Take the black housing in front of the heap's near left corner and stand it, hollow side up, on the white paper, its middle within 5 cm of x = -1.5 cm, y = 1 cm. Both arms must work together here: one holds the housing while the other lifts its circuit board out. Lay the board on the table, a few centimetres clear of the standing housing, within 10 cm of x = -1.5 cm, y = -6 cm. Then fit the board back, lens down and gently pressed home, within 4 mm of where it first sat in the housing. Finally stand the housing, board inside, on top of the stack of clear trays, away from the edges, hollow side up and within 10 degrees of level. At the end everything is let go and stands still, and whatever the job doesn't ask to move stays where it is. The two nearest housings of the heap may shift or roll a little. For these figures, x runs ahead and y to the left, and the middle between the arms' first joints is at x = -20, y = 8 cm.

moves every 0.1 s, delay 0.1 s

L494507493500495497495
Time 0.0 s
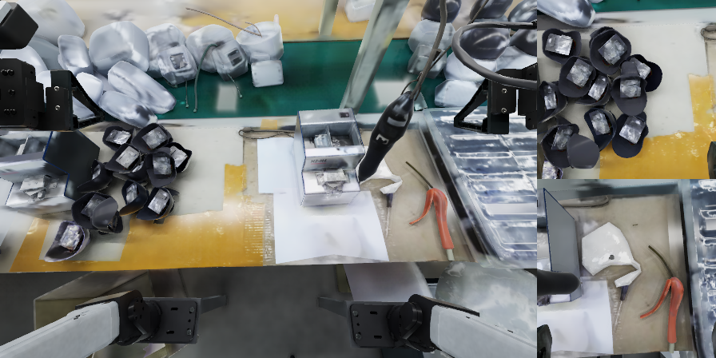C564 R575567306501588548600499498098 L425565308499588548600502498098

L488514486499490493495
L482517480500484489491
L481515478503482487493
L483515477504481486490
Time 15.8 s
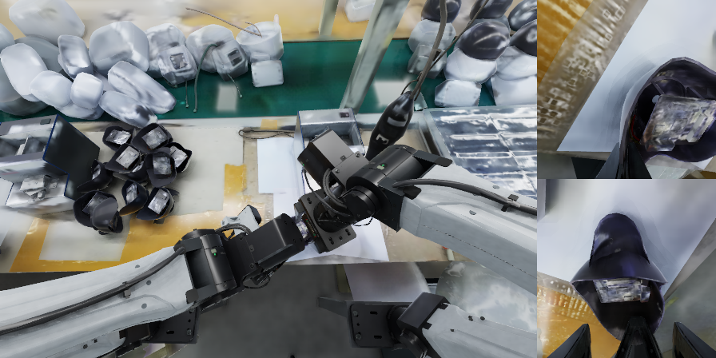C564 R515622280475597498543509410050 L506632272541588524569453555003

L498503498
L498503498
L498503498
L498503498
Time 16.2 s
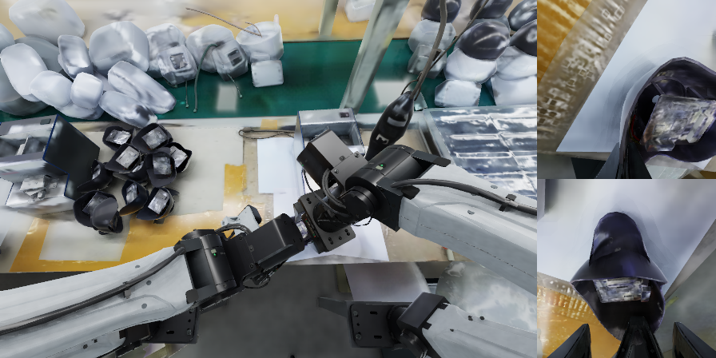C564 R515622280475597497543509410050 L506632272541588524569453555003

L498503498
R497506501 L498503499
R493513503501499501500 L498502499
R492518502500498501500 L498503499
R494518500 L498502499
R496513500 L498502499
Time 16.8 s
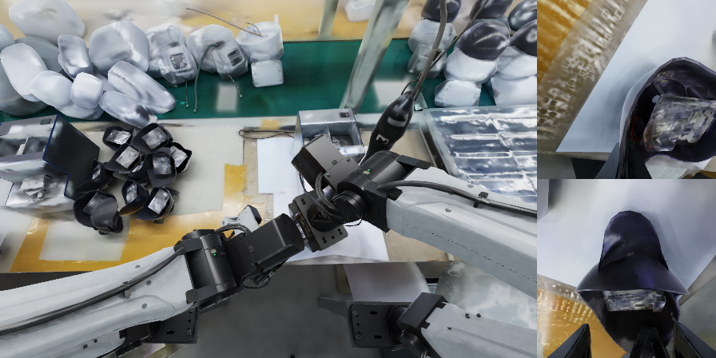C564 R512626281474597499544511411050 L506632272541588524569453555003

R497510499 L499502498
R497508499 L498502498
R497509498 L498502499
R499506499 L498502499
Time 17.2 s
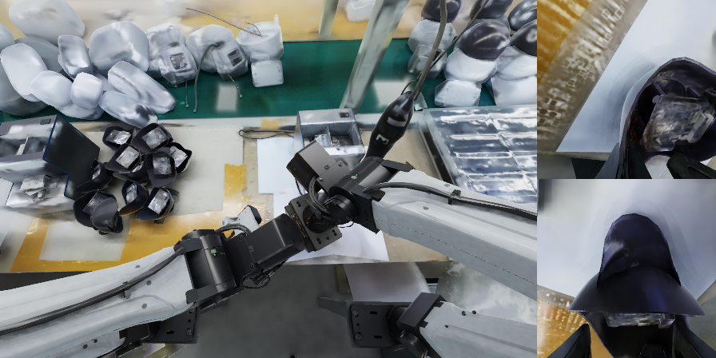C564 R511630281474597499544511411050 L506632272541588524569453555003

R499506499 L499502499
R498506499 L499502499
R498508499 L499502499
R499507499 L499502499
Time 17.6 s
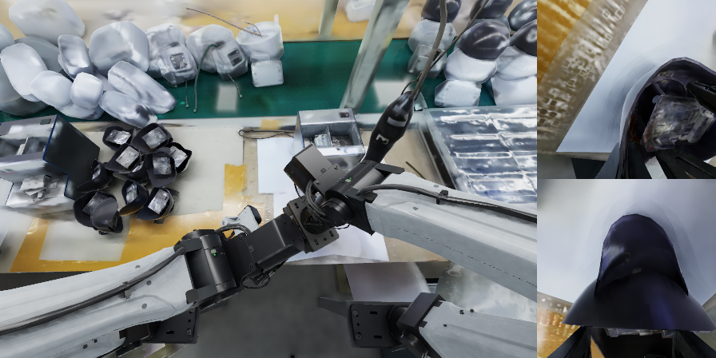C564 R510632281474596498544511411050 L506632272541588524569453555003

R500504499
hold
L499502500
hold
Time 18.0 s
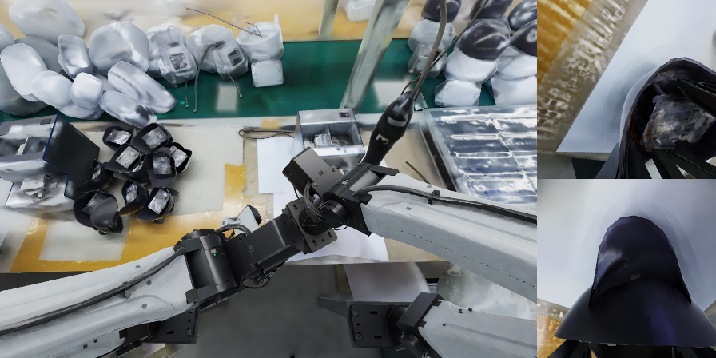C564 R510633281474597498544510411050 L506632272541588524569453555003

L499502499
L499502499
L499502499
L499502499
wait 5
R500500500500500501491
R500500500500500501491
R500499500501500501482
R499498502501500501482
R499498503501500501482
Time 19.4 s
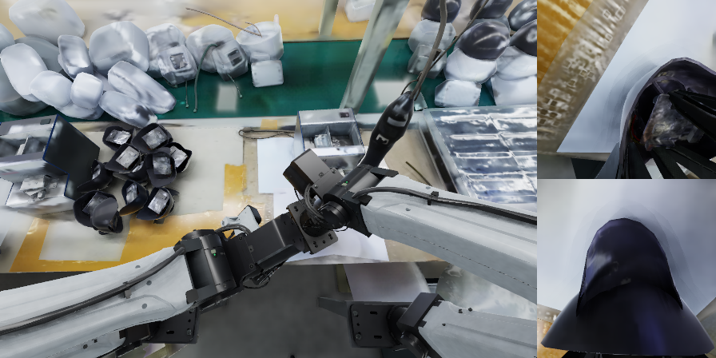C564 R510634280474597497544509411039 L506632272541588524569453555003

R499498503501500501491
R499498503501500501491
R499498503501500501491
R499498502
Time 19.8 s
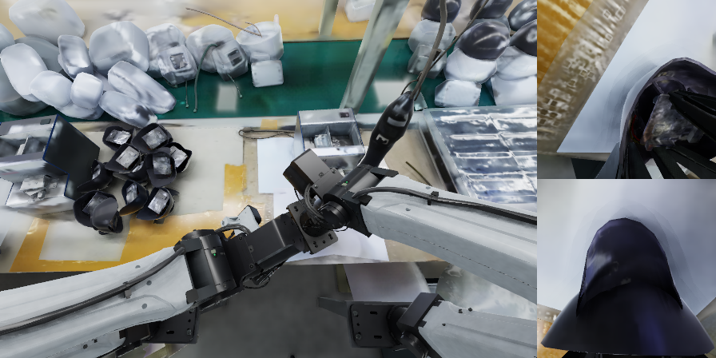C564 R510634280474597497544509411038 L506632272541588524569453555003

R499498502
R499498502
R499498502
R499498501
R499498501
R499498501
R499498501
R499498501
R499498501
R499498501
R499499501
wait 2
R495486505503500502490 L500504499
R491472508505500504490 L500507499
R494468511506499504490 L499510499
R500473511504499502490 L498513498
R507485503 L498513498
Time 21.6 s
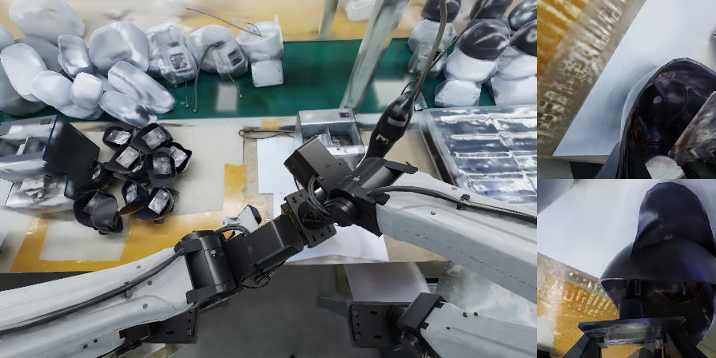C564 R507625284467594504544519412038 L507633272543587525568451555003

R508489500497500497490 L497513497498500502497
R506486499497500499490 L496513497497500503497
R506484499497500501490 L495512497497500503497
R506483499497500501490 L495511496497500503497
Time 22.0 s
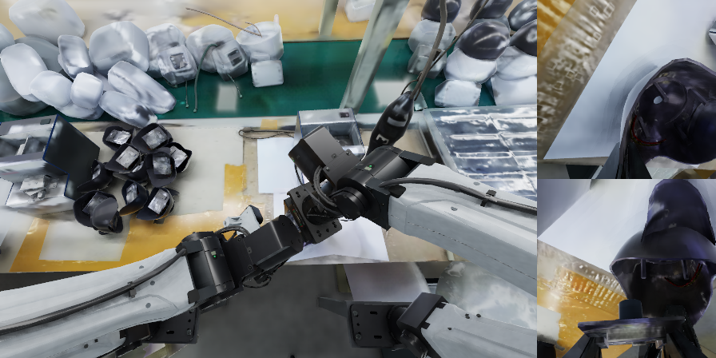C564 R508621285468595504545519413038 L508633273545586525567449554003

R506484497496501502490 L495511496497501503497
R512490489491508502490 L495509496497501503497
R519496481487515501490 L495507496497500503497
R527500476484520503490 L495503496498500503497
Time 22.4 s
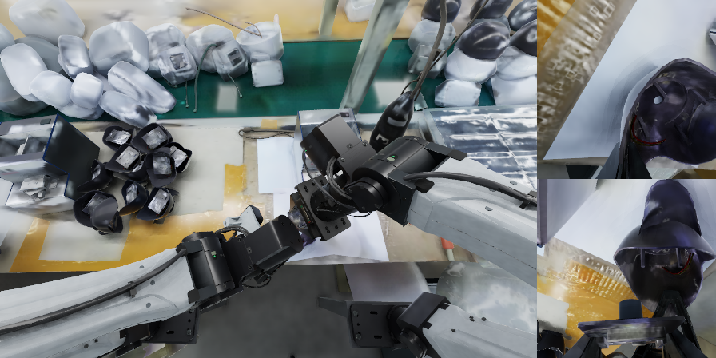C564 R511616285465594504541520411038 L508633273545586525567449554003

R535507471480522505490 L495499496498501503497
R541513472480520507490 L495499496498500504497
R540516474482517509490 L496498497499500504497
R527514478486510507490 L497498499
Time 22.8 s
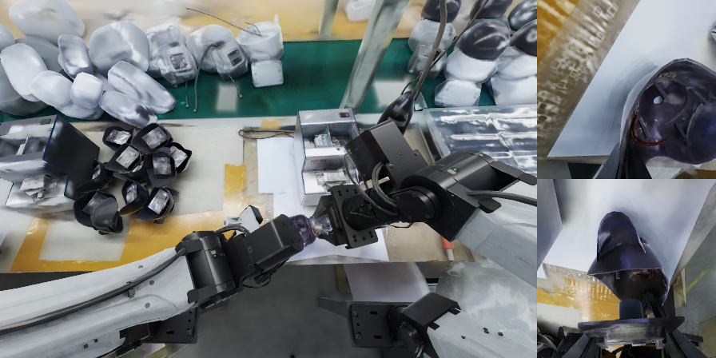C564 R523616281459591503518512402038 L507633272544587525568451555003

R523518481486506506490 L497499499
R525524484485507506490 L498499499
R528529484483507506490 L498499499
R518532485487503505490 L498499499
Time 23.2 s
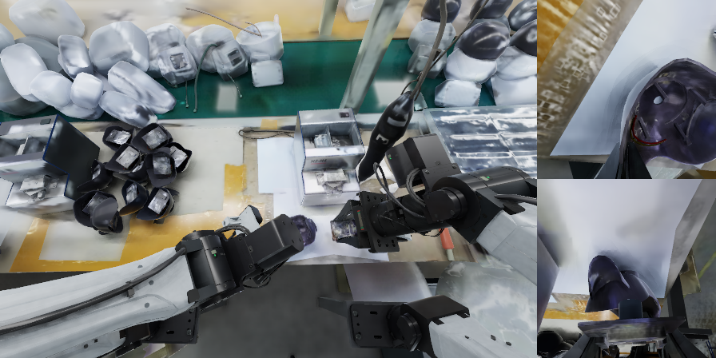C564 R533620280453588503504505400038 L507633272543587524568451555003

R508531488492499504490 L498499500
R503528490495498503490
R502522489494499502490
R499520486492499502490
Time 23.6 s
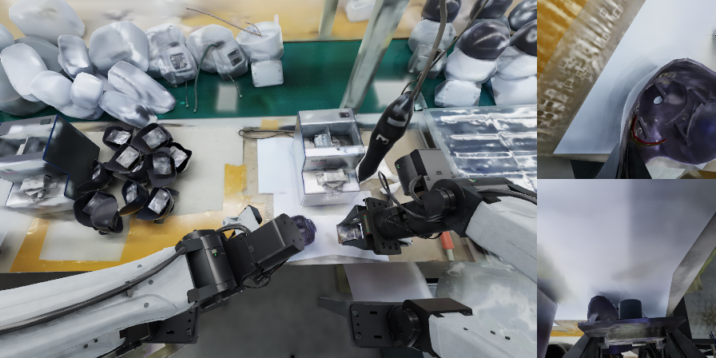C564 R537628280451587502503503400038 L507633272542588524568452555003

R497518485491500502490
R496518484490501502490
R496516483489501501490
R497516483489501501490
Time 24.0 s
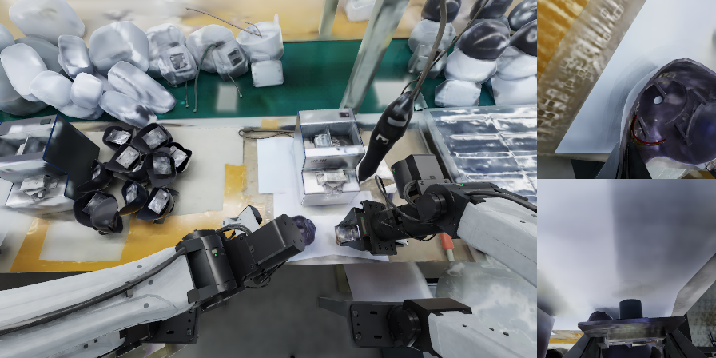C564 R537632280450587502503504400038 L507633272542588524569452555003

R497516483490501501490
R497516483490501501490
R497513483490501501490
R498510483490501501490
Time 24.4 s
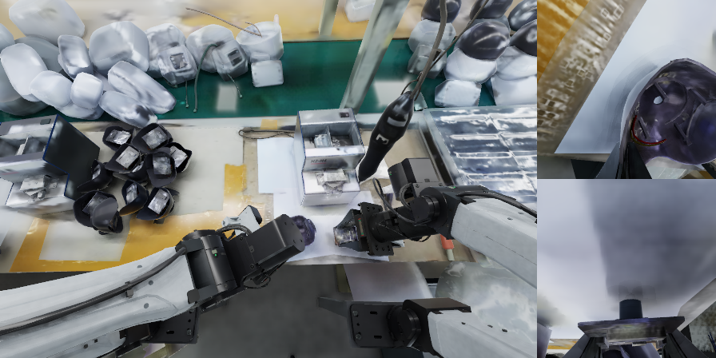C564 R537635280450587501503504400038 L507633272541588524569453555003

R498508483490501501490
R498508484490501501490
R498508484490501501490
R498507484491501501490
R498505487492501501490
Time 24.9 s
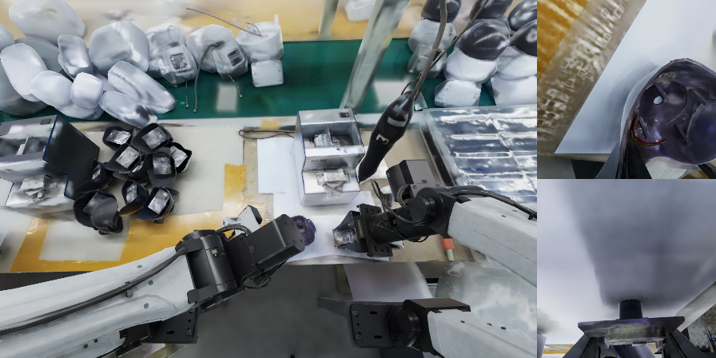C564 R537636279450587499503501400038 L507633272541588524569453555003

R498502491495501501490
R498501494496501501490
R499500496
hold
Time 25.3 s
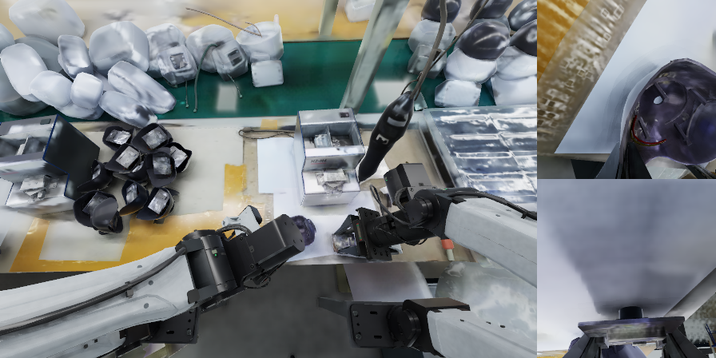C564 R536637277449586496502496400038 L507633272541588524569453555003

hold
hold
hold
R500501500500500499523 L500499500500500500527
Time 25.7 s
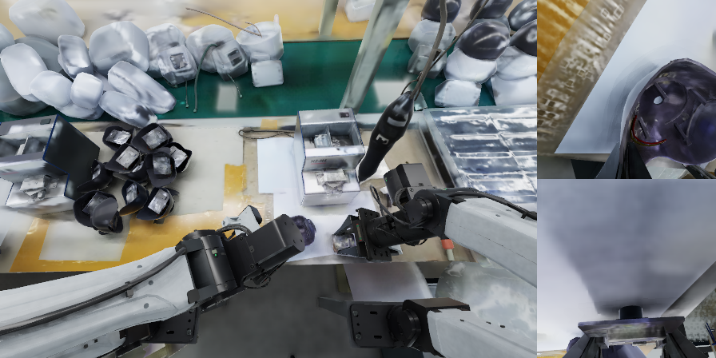C564 R536637276449586495502496400038 L507633272541588524569453555003

R500500500500500499523 L500499500500500500527
R501500500500500500513 L504496502501500497517
L510489504502500494500
L509490504502500494500
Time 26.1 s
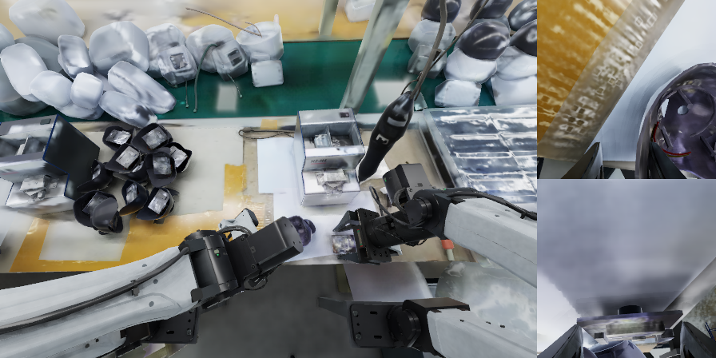C564 R536637276449586495502495400060 L504635271537590522571458556029

L507491503502500495500
R501502499503500498500 L505492502501500496500
R500503497505499496500 L503494501
R501502499505500496500 L502496501
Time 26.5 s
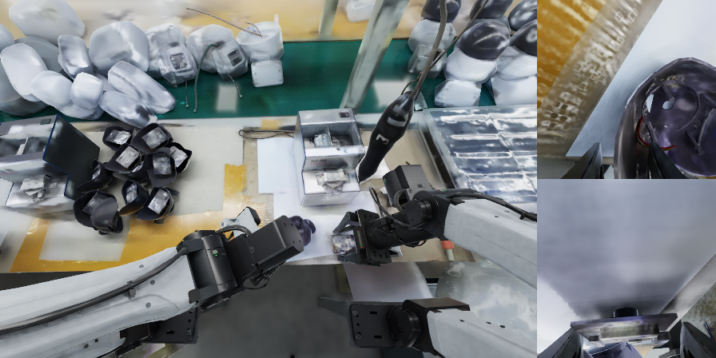C564 R536638275449586494502494400060 L505634271540589523570454556029

R501500504505500497500 L502498501
R502500505503501498500 L502498501
R502500505503501498500
R502500505503501498500
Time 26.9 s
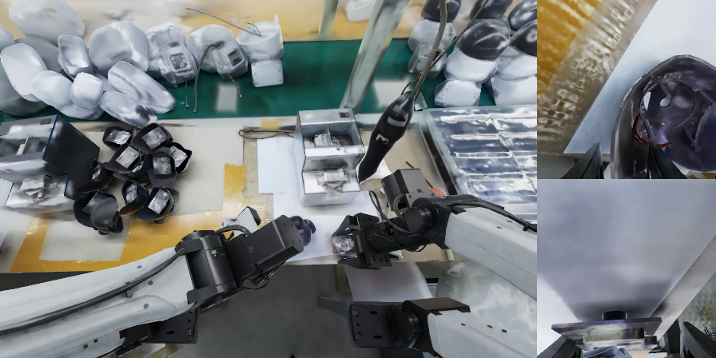C564 R536638274451587495503496400060 L506633271540589523569454555029

R501500505503500498500
R501500504
R501500502
R500500502
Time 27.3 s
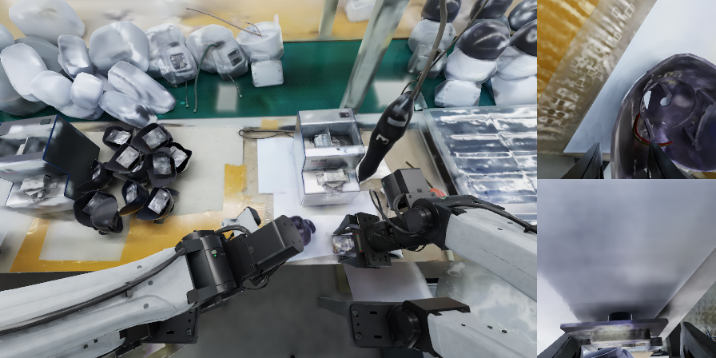C564 R536638275452588497502497400060 L506633271541589523569454555029

hold
hold
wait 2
R500499500500500500492 L501499500501500500492
R500499500500500500492 L501499500501500500492
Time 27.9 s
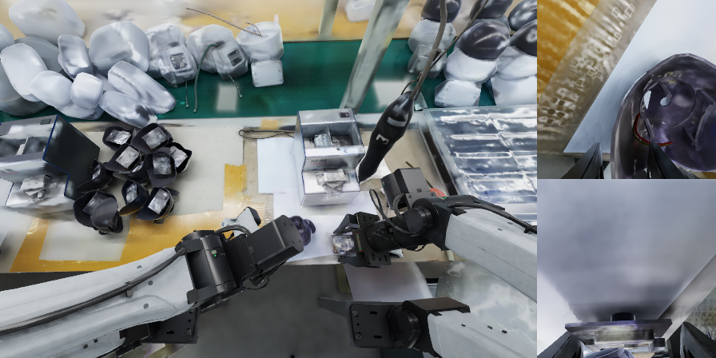C564 R536638275452588497502498400058 L506633271541589523569454555027

R500499501500500500484 L501499501501500500484
R500500500500500501484 L500499501501500500486
R500500500500500500484 L500499501500500500489
R500500500500500500484 L500499501500500500493
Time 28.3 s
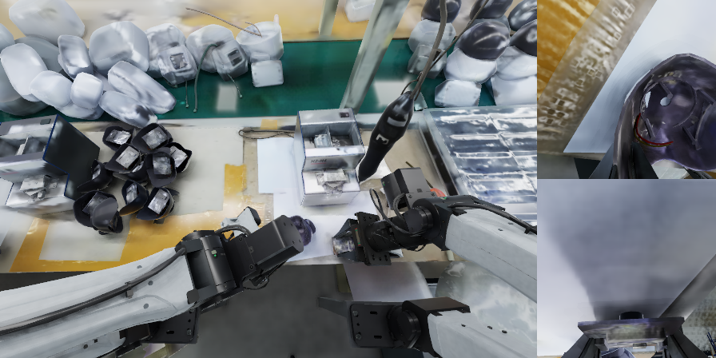C564 R536638275452588497502498400039 L506633271541588523569454555007

R500500500500500500484 L499501501500500501495
R500500500500500500492 L497504499
R500500500500500500492 L497504499
R500500500500500500492 L497504499
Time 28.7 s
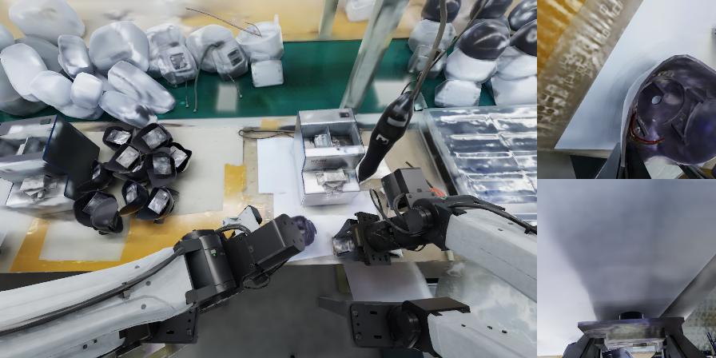C564 R536638275452588497502498400038 L507632272542588523569453555003

L497504499
L497504499
L498504499
L498503500
L498503500
L498503500
L499503499
L499503499
L498502500
L498502500
L498502499
L499502499
L499502500
L499502500
R500490505 L499502500
R499481509502500501490 L499502499
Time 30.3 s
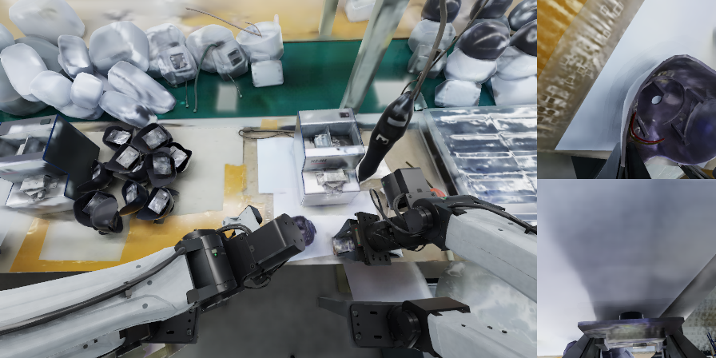C564 R536638275453588497502498400038 L507632272542588523569453555003

R499469511503500501490 L499502499
R499460512504500501490 L498502500
R488454508505498500490 L498502500
R478450507506496498490 L498502499
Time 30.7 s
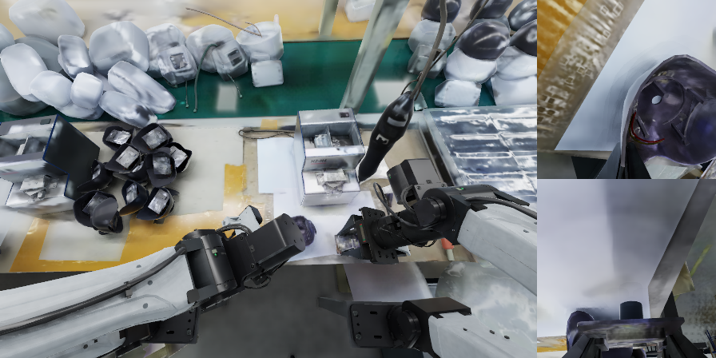C564 R536630275453588496503497400038 L507632272541588523569453555003

R467461509506494497490 L499502499
R463475512505495495490 L498502499
R464488510502497494490 L498502499
R464493516503496492490 L498502499
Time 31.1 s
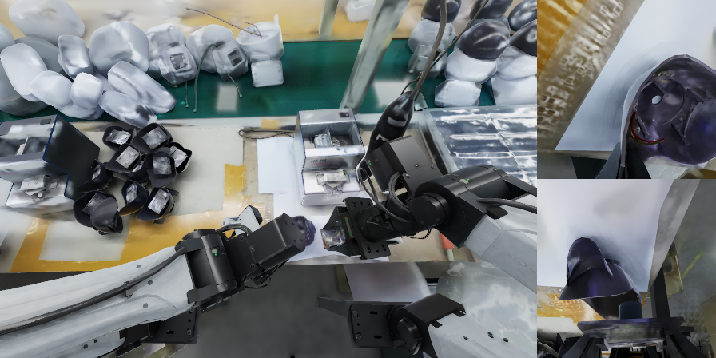C564 R524619276456589496516503401038 L507632272541588523569453555003

R464495521505494491490 L498502500
R471496520505494492490 L499501499
R477507518506490494490 L498502499
R478516518508484497490
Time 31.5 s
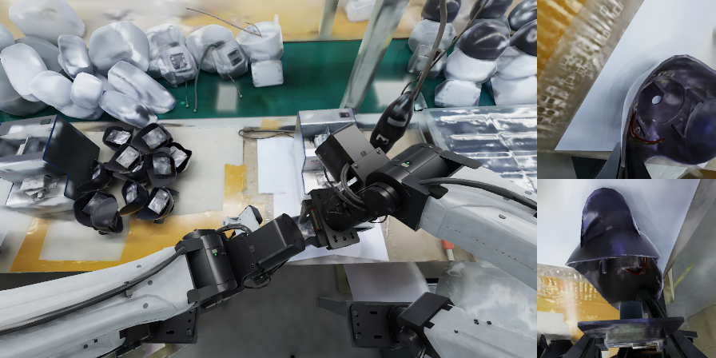C564 R513618279463593494526504403038 L507632272541588523569453555003

R486524509505486496490
R494524501503490494490 L499502499
R500521497501495494490
R504523494499498493490 L499501499
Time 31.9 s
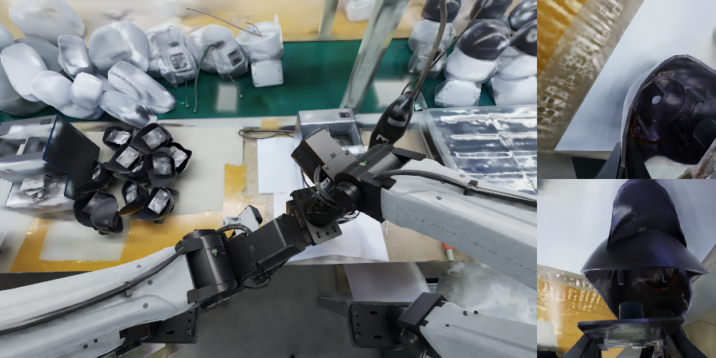C564 R508625282467594494536507407038 L507632272541588523569453555003

R506519494499499494490 L498501500
R505517496500500494490 L499501500
R504516498500500494490
R504517498500501494490
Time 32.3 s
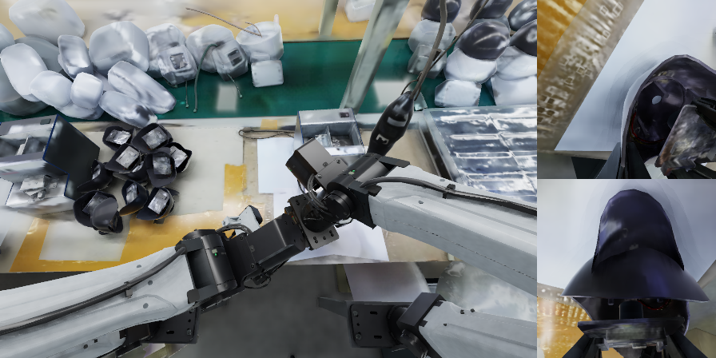C564 R509629280471595493538505408038 L507632272541588523569453555003

R504515498500501494490
R503506499501501497490
R501499501502501499490
R501498501
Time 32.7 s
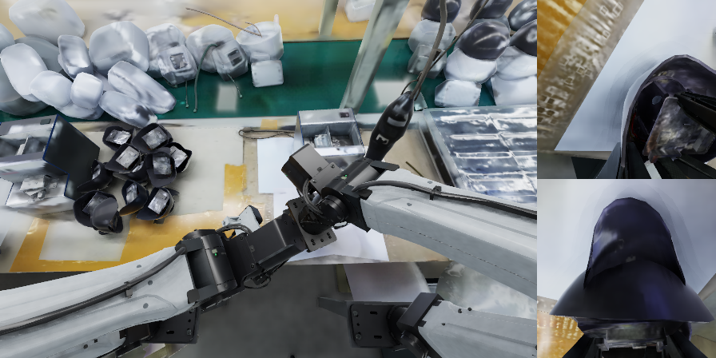C564 R509632280474596494539505408038 L507632272542588523569453555003

R501499501
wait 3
R504500503502502500490
R507501505502504500490
R508502504501504499490
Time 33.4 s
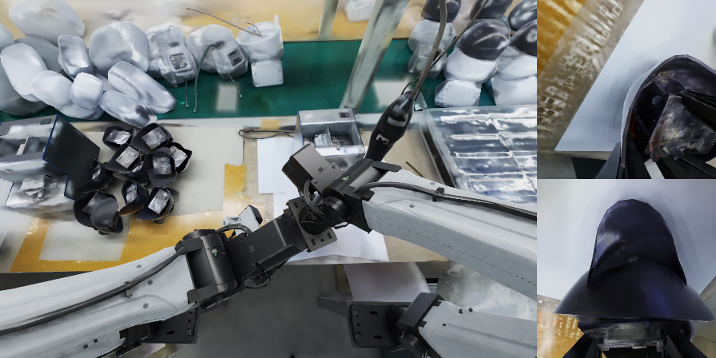C564 R509631280473596496538506408038 L507632272542588523569453555003

R507503503501503499490
R507507502499502498490
R507510501498502497490
R506510501497502497490
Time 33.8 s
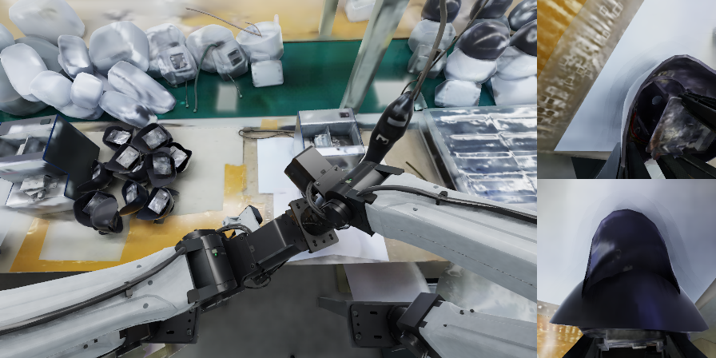C564 R510632280474596497537507407038 L507632272542588523569453555003

R506511501497502497490
R505510501498502498490
R505509501498502498490
R506509501498502498490
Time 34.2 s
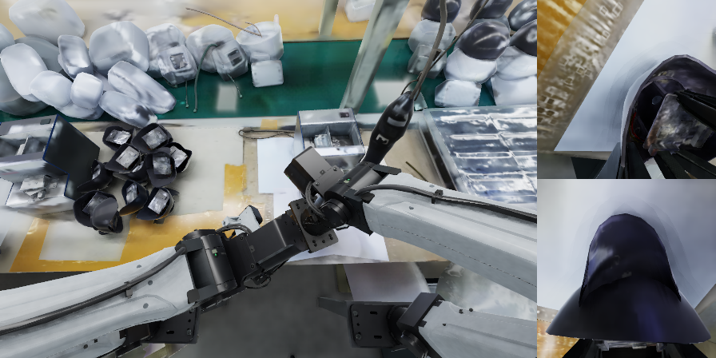C564 R510633280474597496537506407038 L507632272542588523569453555003

R506509502498502497490
R506510502498502497490
R503504501500500499490
R500499499502498501490
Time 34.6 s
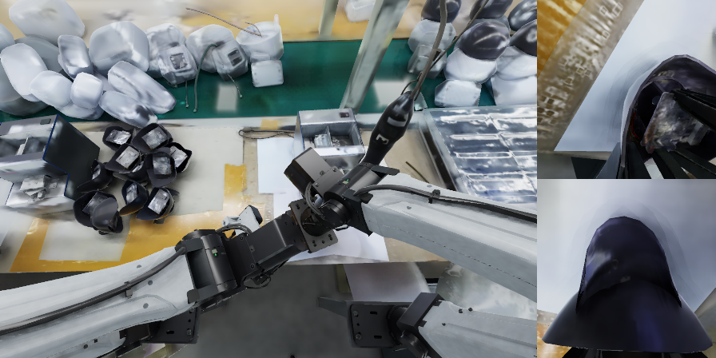C564 R510634280474597496536506407038 L507632272542588523569453555003

R500498499
hold
hold
hold
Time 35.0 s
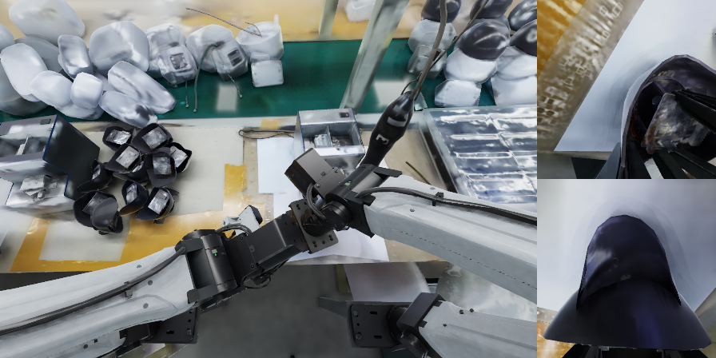C564 R510633280474596497536507407038 L507632272542588523569453555003

hold
R501502501
R502505501
R502507501
R502508501
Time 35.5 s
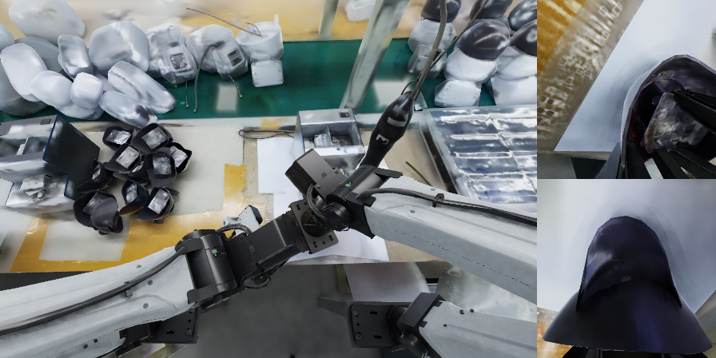C564 R510634280473596497537508407038 L507632272542588523569453555003

R502507501
R501507500
R501507500
R502507500
R502507500
R502507500
R501507500
R502507500
R502507500
R501507500
R501507500
R502507500
R502506500
R501504500
R500501500
R500501500499499499517
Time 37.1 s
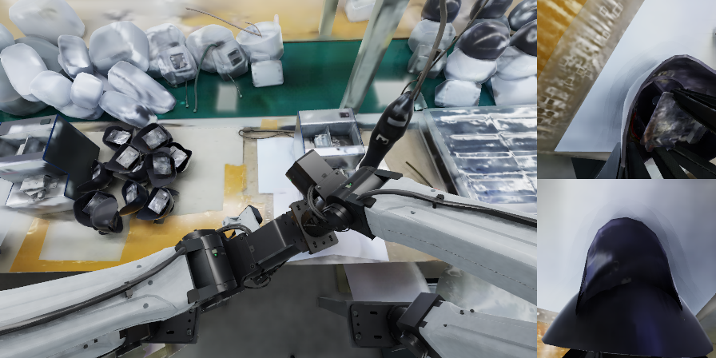C564 R510634280473596498537508407038 L507632272542588524569453555003

R500501501499499499517
R501502500499500498511
R503503497497500498500
R503503497497500498500
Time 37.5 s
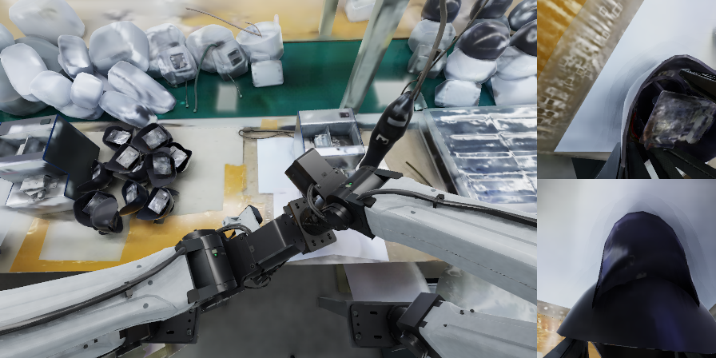C564 R509633282472596500537511408053 L507632272542588524569453555003

R503503497497500498500
R499489502500500500500
R495476506502500502500
R495473508503500502507
R494473510505500504507
R493474512506501505519
